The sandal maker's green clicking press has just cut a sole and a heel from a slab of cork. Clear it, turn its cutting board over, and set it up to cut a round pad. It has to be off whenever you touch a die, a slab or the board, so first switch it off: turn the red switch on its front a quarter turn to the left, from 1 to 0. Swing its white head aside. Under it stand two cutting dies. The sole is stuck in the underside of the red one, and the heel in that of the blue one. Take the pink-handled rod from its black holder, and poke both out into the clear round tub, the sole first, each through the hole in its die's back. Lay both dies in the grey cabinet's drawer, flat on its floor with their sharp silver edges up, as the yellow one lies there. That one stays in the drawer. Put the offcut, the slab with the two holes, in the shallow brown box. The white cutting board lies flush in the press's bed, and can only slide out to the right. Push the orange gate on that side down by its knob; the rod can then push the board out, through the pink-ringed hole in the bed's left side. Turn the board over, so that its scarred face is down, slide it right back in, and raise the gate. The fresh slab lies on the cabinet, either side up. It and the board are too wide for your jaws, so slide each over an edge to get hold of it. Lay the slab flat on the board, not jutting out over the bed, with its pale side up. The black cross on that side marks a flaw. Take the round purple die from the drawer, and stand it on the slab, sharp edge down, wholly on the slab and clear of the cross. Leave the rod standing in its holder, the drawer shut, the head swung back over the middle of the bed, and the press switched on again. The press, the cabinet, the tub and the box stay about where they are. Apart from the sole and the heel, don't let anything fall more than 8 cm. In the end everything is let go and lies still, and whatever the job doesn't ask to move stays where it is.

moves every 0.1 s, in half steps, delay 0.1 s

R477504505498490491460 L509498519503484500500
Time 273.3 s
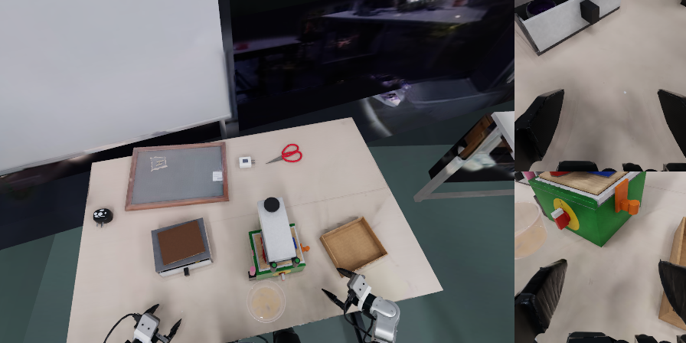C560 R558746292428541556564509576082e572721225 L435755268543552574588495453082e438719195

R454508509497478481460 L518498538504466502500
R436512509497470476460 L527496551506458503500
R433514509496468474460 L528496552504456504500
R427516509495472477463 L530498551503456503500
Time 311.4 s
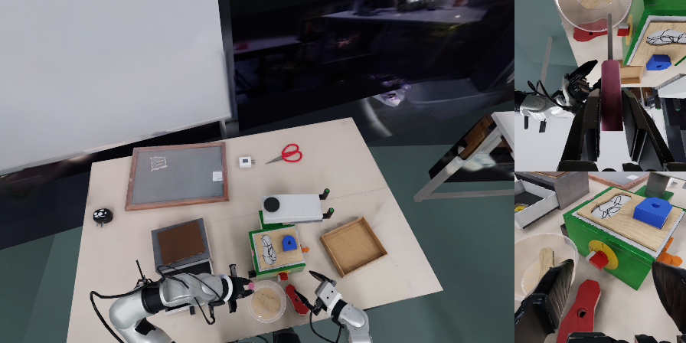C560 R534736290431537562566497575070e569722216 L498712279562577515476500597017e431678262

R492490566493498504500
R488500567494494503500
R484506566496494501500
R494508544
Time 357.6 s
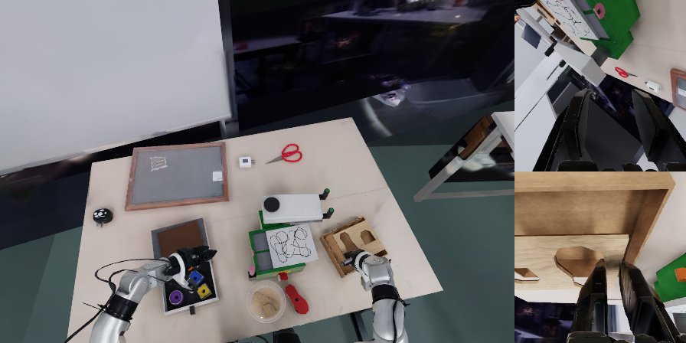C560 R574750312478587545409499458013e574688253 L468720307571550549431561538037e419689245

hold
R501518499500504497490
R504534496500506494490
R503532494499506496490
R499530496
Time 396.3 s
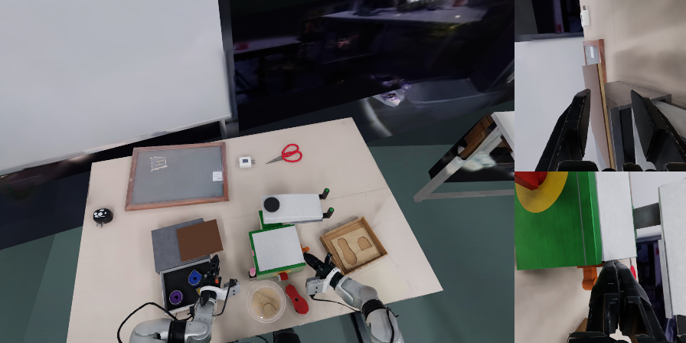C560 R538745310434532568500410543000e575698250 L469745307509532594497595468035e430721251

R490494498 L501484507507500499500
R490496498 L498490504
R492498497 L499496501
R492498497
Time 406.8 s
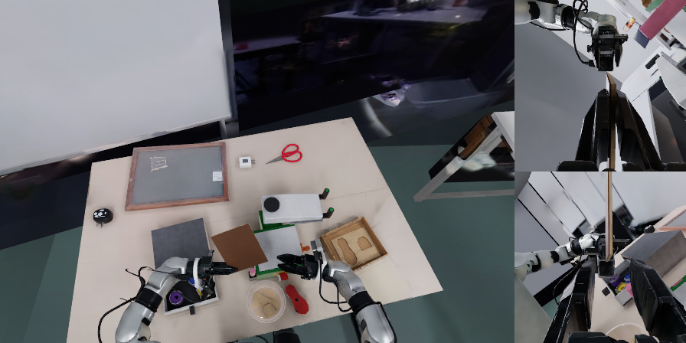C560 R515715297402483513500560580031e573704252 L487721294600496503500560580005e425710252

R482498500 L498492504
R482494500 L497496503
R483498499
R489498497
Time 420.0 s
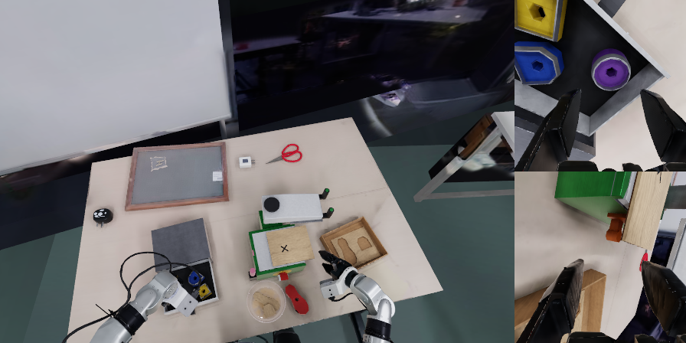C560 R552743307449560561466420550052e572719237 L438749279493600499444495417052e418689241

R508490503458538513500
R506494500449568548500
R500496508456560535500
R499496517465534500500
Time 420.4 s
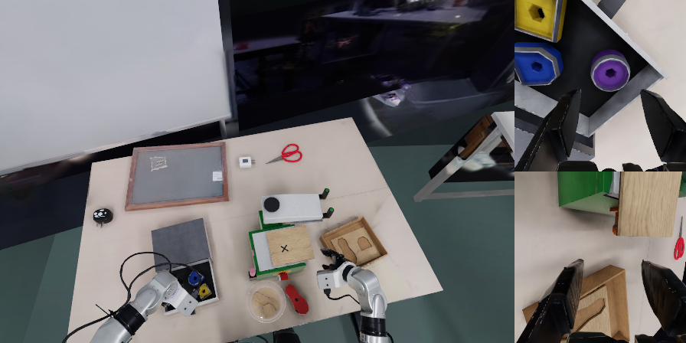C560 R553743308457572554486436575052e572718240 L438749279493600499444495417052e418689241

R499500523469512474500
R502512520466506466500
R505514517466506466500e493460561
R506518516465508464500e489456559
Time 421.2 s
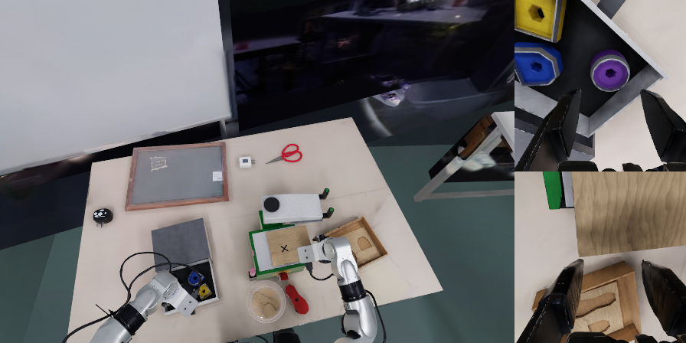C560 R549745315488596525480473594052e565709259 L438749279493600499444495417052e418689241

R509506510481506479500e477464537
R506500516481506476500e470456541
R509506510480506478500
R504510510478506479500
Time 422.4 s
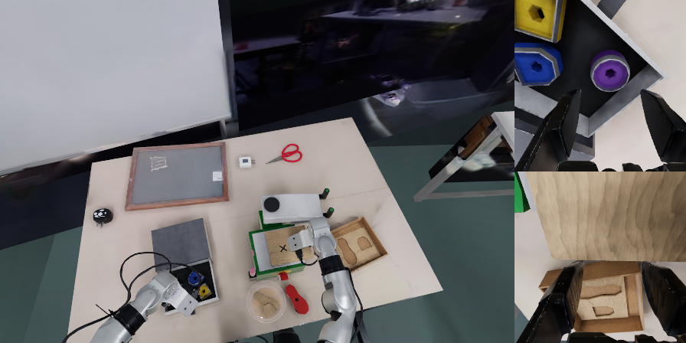C560 R549748318512599501479501598052e552701272 L438749279493600498444495417052e418689241

R503494503
hold
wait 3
R487498498501502504500 L501514499
R473494497501502507500 L500526497
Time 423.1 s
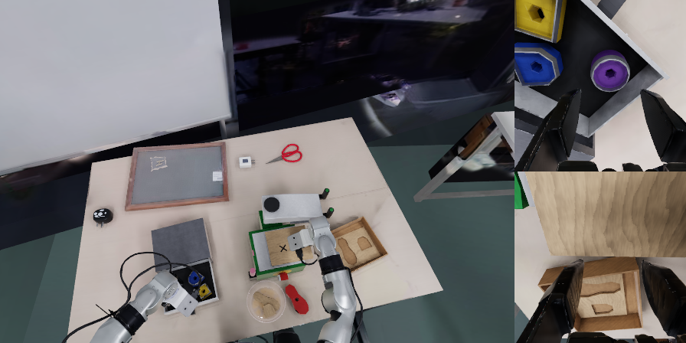C560 R549747318512599502479500598052e552700272 L438749279493600498444495417052e418689242

R463494495500500508500 L499532499
R464496490500500508500 L496530501
R464498490498498510500 L497528503
R465498488497500508500 L496524504
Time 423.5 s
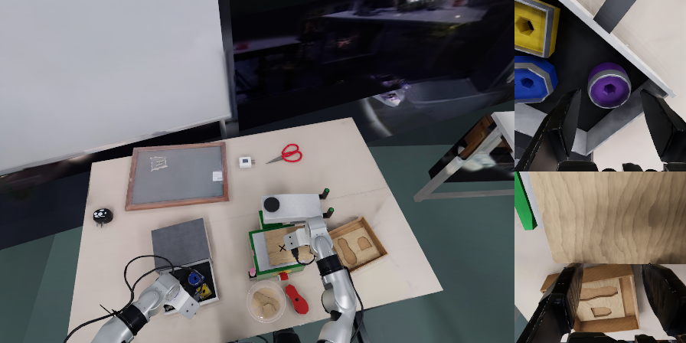C560 R545745318509600504480498598052e552700272 L439754278495600497444494417052e418692242

R472502490495500507500 L496518504
R476500492 L496516504
R479502492e501484501 L496516501
R478500493e500480503 L496516501
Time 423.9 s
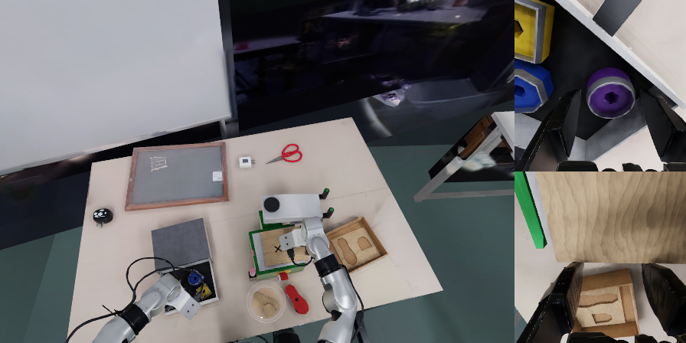C560 R541744317506600503480498598052e552699272 L439758278494600497444494417052e418694243

R485504492 L497510503
R485508489 L497504503
R483504491
R485502492
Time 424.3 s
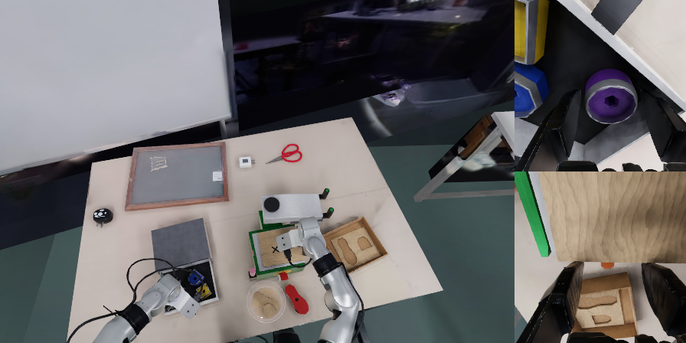C560 R539744317506600503480499598052e552697272 L438760278494600497445494417052e418695243

R490502495e499486501
R492502497e499486501
R493504495 L499500501501502501478
R497508494 L499500501500502500478
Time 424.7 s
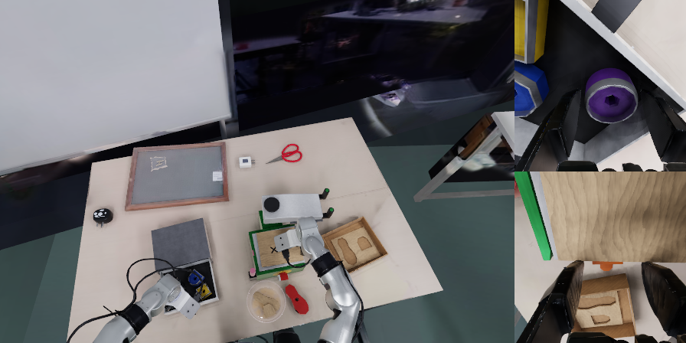C560 R537743316506600503480498598052e552695273 L438760278494600497445494417048e418695243

R497504497 L499500501500502500487
R497504497 L500500500500502500487
R497504497 L501500499500500500487
R497504497
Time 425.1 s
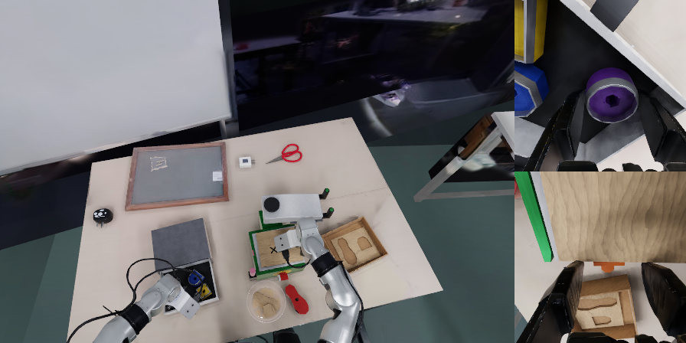C560 R537743316506600503480499598052e552695273 L438760278494600498444494417044e418695243

R497504497
R497504497
R497502497
R497502497
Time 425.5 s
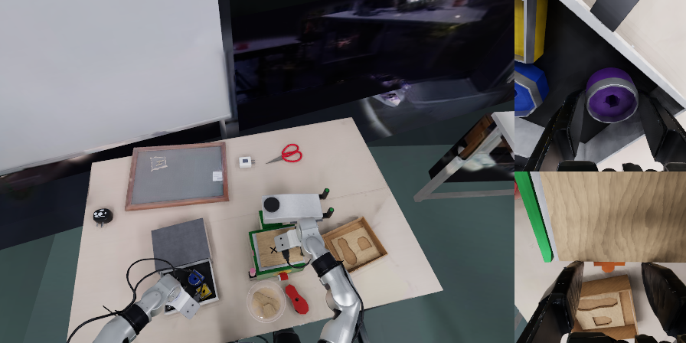C560 R537744316506600502481499598052e552695273 L438760278494600498444494417044e418694243

hold
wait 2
R499498499500496500500 L500482500
R499494499 L501464501
R499494499 L503466503
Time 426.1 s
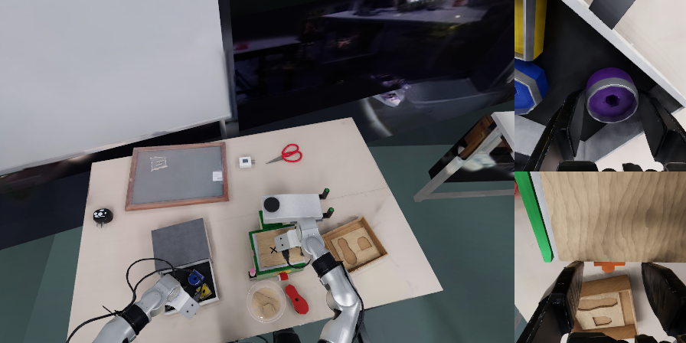C560 R537743316506600503480498598052e552695273 L437758278493600498445494417044e418694243

R497496500499496501500 L507468502
R496496498e499480501 L503472500
R496496501e497478503 L504470502
R494496500 L504474502
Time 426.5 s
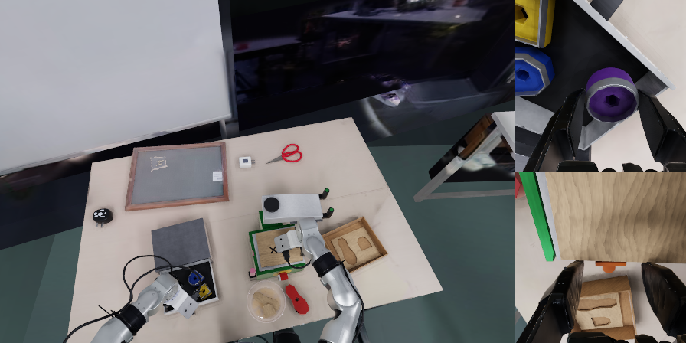C560 R537743316505600502478499598052e552694273 L437753278492600498445494417044e418691242

R501498501501498499500 L504478502
R503498503 L503480503
R503498503 L503480503
R503498503 L503478503
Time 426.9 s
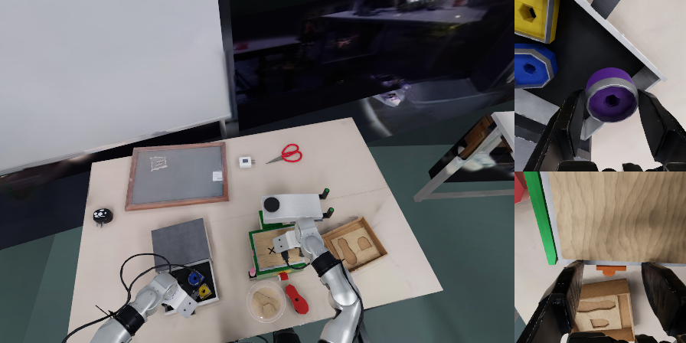C560 R536743315504600501477500597052e552692273 L437750278493600498445494417044e418689241

R503498503e497482503 L503482503
R503498503e499482501 L503490503
L503494503
R504498502 L503496503
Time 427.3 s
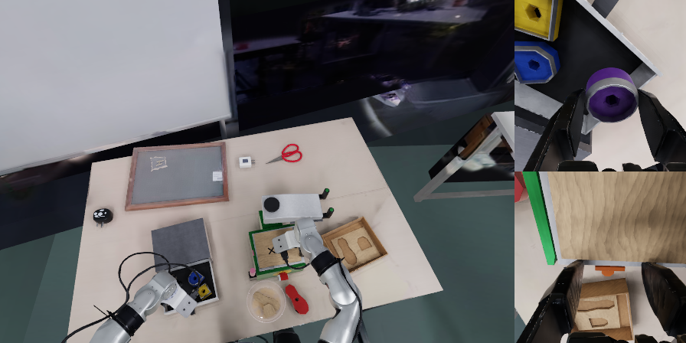C560 R536743316505600502476499597052e551691273 L437748278493600498444494417044e418688241

R504498502 L503496503
L503496503
L501496501
hold
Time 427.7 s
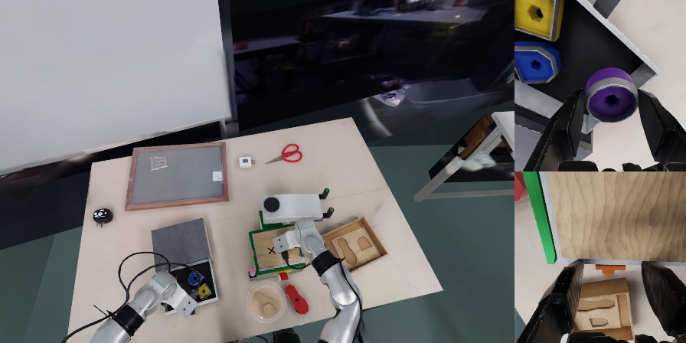C560 R536743316505600502476499597052e552691273 L438747278493600498444495417044e418688241

hold
hold
hold
R505474493505500512500 L515478508505508493490
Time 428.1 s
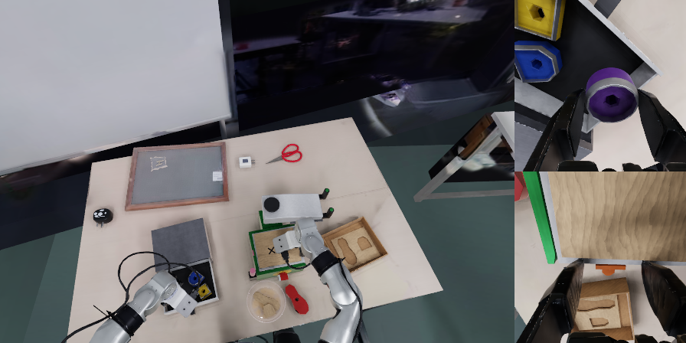C560 R536743316505600502476499597052e553690272 L438747279493600498445495417044e418688241

R511450485510502523500 L530454516508516488490
R484448477514500536514 L550448522511524479490
R456460472515498543514 L564456526511530474490
R436472468513496545508 L569464529514532471490
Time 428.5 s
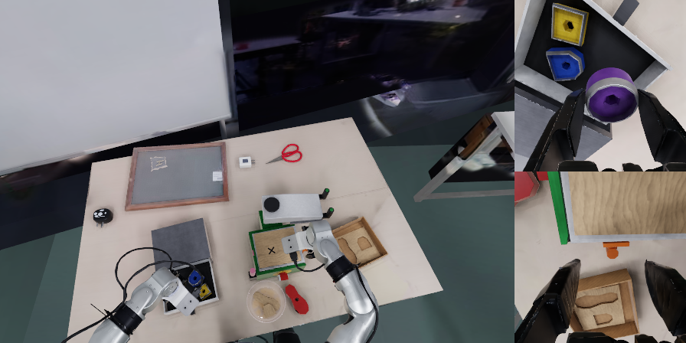C560 R539736313492599508480490598061e560687268 L444740281502600504436504423044e418687241

R438472470516498545500 L569464532514532471490
R436472471516498545500 L569462532516532470490
R436472471516500545500 L571462533516532470490
R436470471518500543500 L569462526516532470490
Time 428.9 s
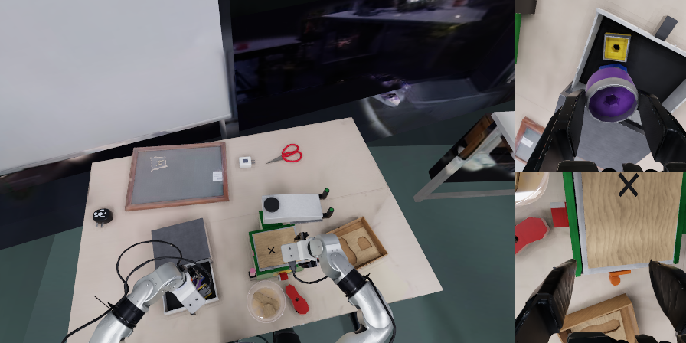C560 R530733308468593517485478596065e568688261 L456734287520597510424522439044e419689245

R438468470518500543500 L568460522516532470490
R441468470518500543500 L566460513517532471490
R441466470516500545500 L568460506516534470490
R438464470519498545500 L567460496516534470490
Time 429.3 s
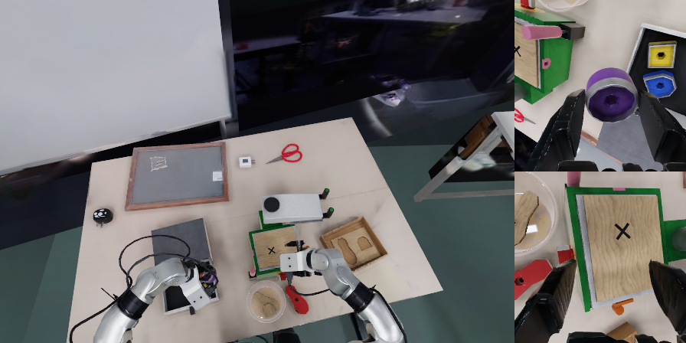C560 R522730303447581526495466594065e573689255 L467727290539591513419540458044e421692250

R441464470519500545500 L567460491517534468490
R442464469519498545500 L566458484517532468490
R442464469519498545500 L568458479517534468490
R460470480547470514500 L568460477516534470490
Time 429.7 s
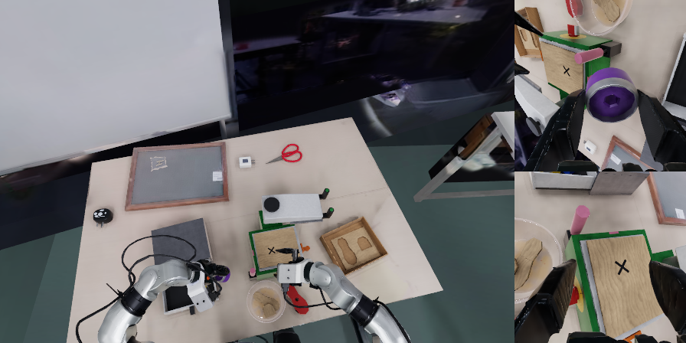C560 R513726299430562534507457590065e576691249 L478721289556582513421558478044e422694252

R476480489577446481500 L568460474516536470490
R492488497603430458500 L567486482511526476490
R499502496603428450500 L566512492509516483490
R500506494605426449500 L543518499505506493490
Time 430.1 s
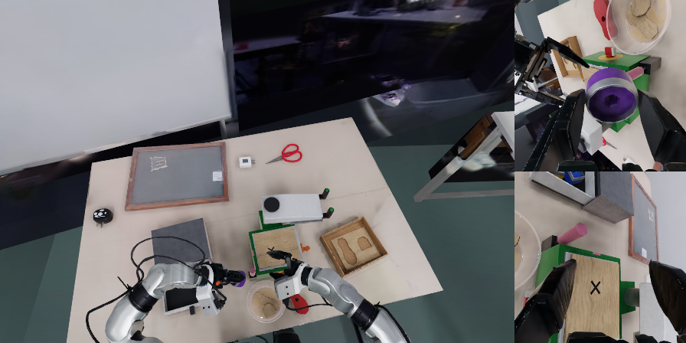C560 R509722297423552538478424561065e577693248 L490716285571570507430571497044e424696256

R500508494603426447500 L518512502
R500506494603426447500 L506504500
R500504494605428449500 L504500499
R503504497605428449500 L504498499
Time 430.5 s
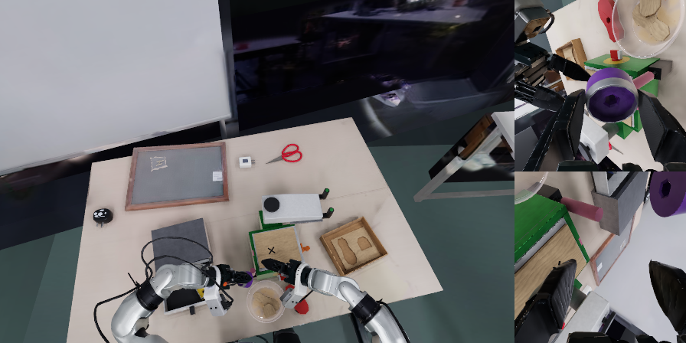C560 R509722297423552536441420490065e576693249 L493718285572570507430572499044e425699258

R501504499606428447500 L504500499
R499500499606428447500e500512500
R499500499607428449500e502514496
R495488491575440470500
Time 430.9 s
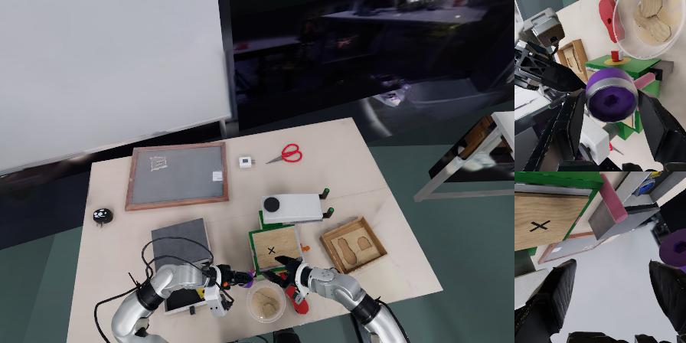C560 R509723296423553535443465426065e576693250 L494718285572569507431572499044e425699258

R488472481544450490500
R484466474520456501500
R483464472515458502500
R486468475513462502500
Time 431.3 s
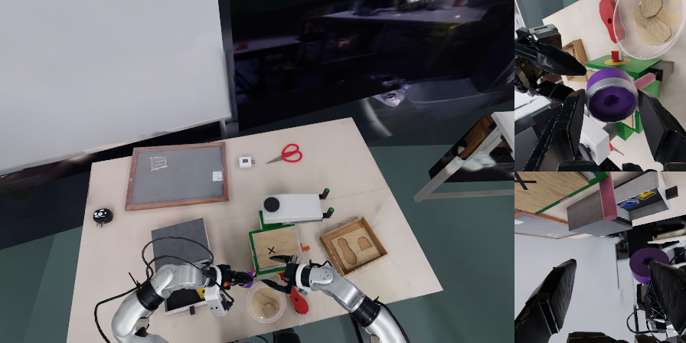C560 R507719292417551523469491405065e576693250 L494718285572569507431572499044e425699258

R487472477511468503500
R490478482508474503500
R493484490506484503500e498484504
R493486493506486503500e497482503
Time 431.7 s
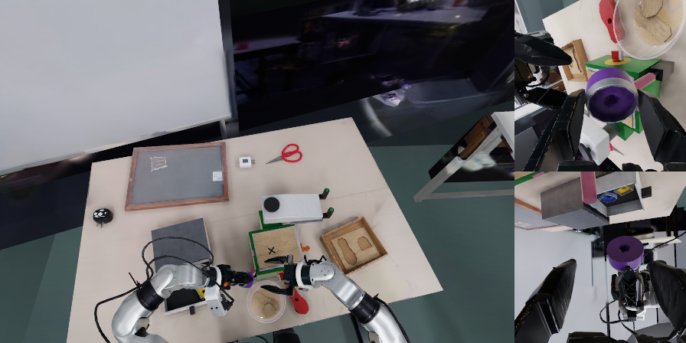C560 R505715288413549510487496401065e575692251 L494718285572569507431572499044e425699258

R493490490503486503500
R491492484501484504500
R491488487503484503500
R492488488506484503500
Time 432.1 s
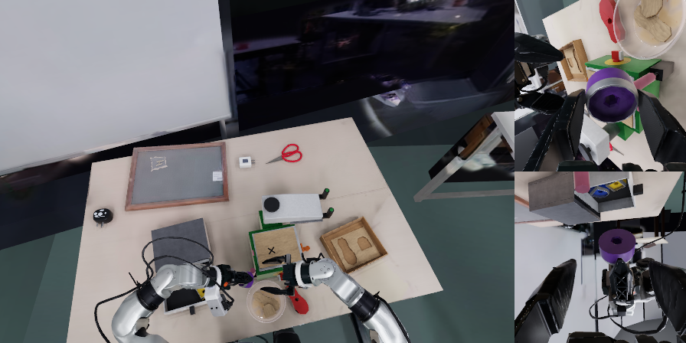C560 R504713287412548503495498400065e575690252 L494718285572569507431572499044e425699258

R495490494504488502500
R497496497504494502500e500488500
Re499486499
hold
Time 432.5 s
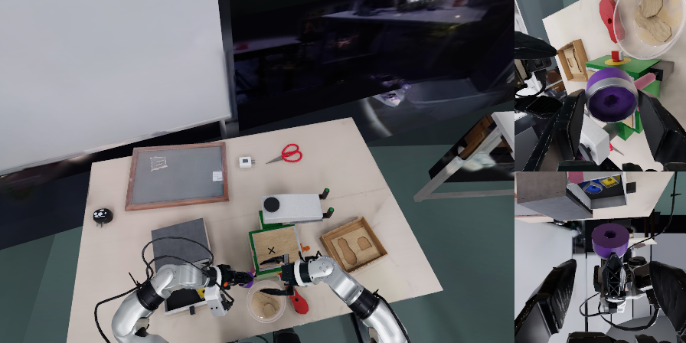C560 R503712286412548499502500400065e574689253 L494718285572569507431572499044e425699258

R497500497
hold
R499496499
hold
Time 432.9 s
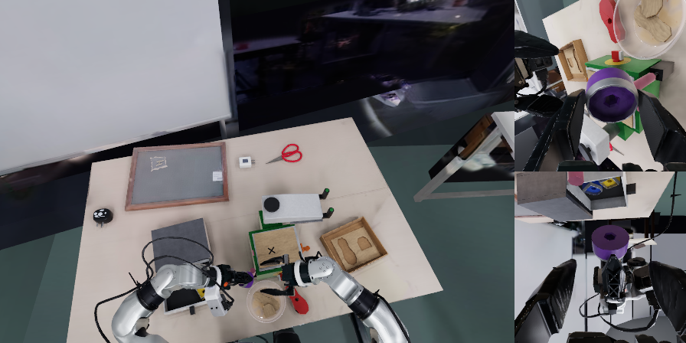C560 R503712285412547498502500400065e574688253 L494718285572569507431572499044e425699258

hold
hold
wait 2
R486510499
R473522500
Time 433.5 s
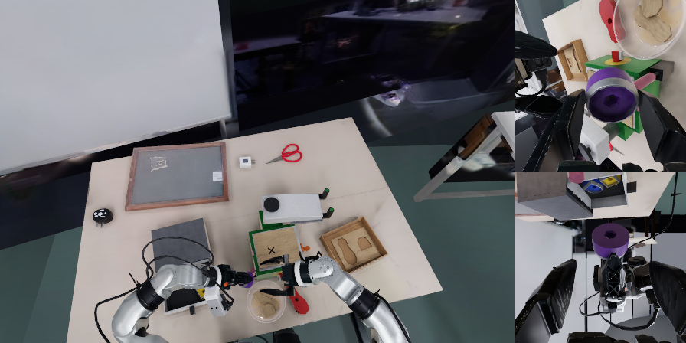C560 R503712286411547499501501400065e574689253 L494718285572569507431572499044e425699258

R466528498
R470530500
R482522500
R483518499e492490512
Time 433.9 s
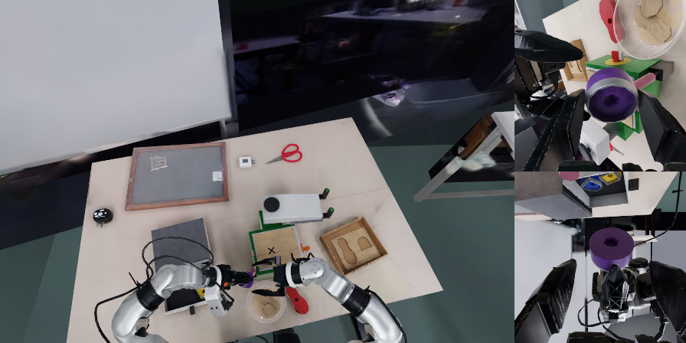C560 R497715285411545498502500400065e572691256 L494718285572569507431572499044e425699258

R484516501e491486511
R482516498
R489514497
R489508497
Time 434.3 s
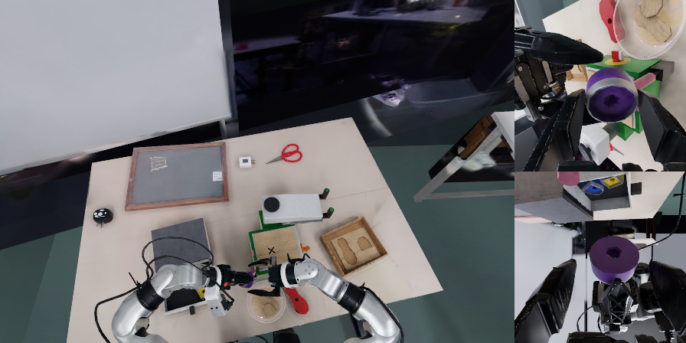C560 R495717286412547499501501400065e571690258 L494718285572569507431572499044e425699258

R487508498
R483510496
R483510499e489490512
R489508499e491484511
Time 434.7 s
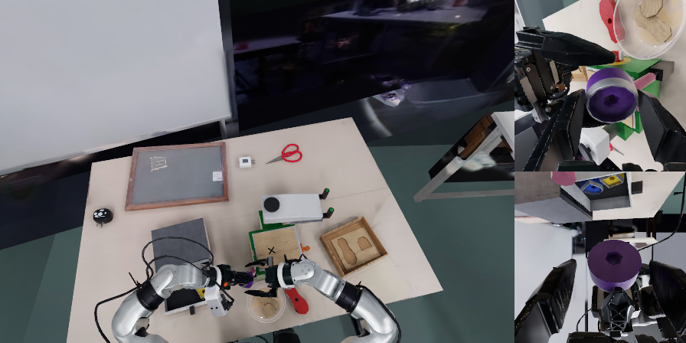C560 R492718285411546499501501400065e570690259 L494718285572569507431572499044e425699258

R493504498
R500508500
R501504501
hold
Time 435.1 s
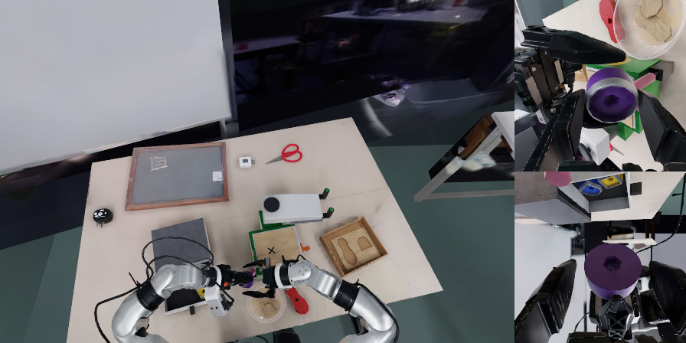C560 R491719285411546498502500400065e569689260 L494718285572569507431572499044e425699258

R501502501499500499465
R500500500499500499465
R500500500500500500478
R499500499500500500487
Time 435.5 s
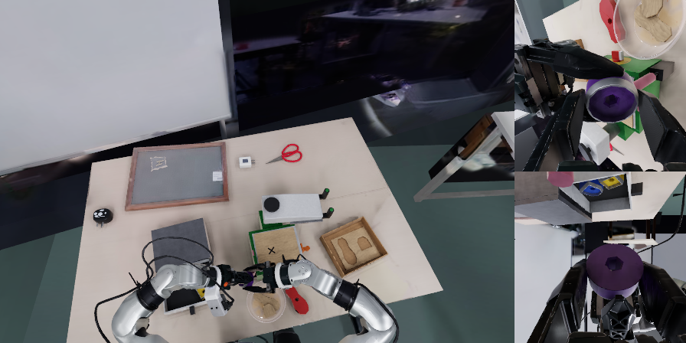C560 R491719285412547499501500400044e569689260 L494718285572569507431572499044e425699258

R499500499500500500487
R500502500500500500487
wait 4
L500500500500500500519
L500500500500500500519
L500498500500500500513
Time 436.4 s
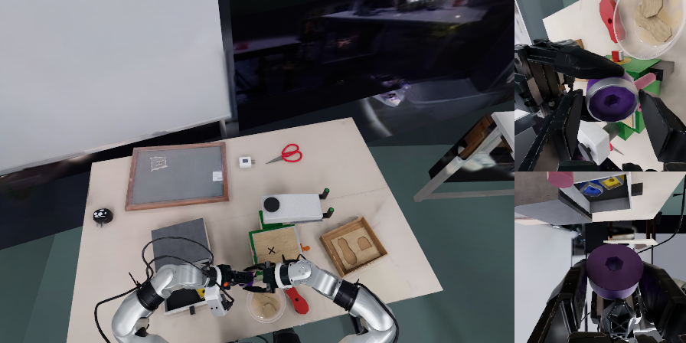C560 R491719285412547499501500400044e569689260 L494718285572569507431572499054e425699258

hold
hold
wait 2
L479480498
L456460496
